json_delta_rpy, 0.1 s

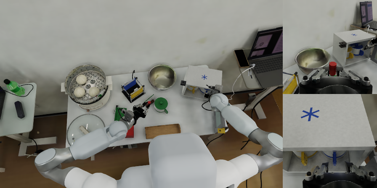R 565 -471 130, 54 -19 -82, -34 -94 0, 39. L 482 -19 287, 64 -64 -42, -71 -71 0, 18. Camera 14 57 1409, 43 -3 -90, -11 -99 -2

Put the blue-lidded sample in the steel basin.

{"right": {"position": {"x": 0.2, "y": 0.0, "z": -0.7}}, "left": {"grip": 0.00}}
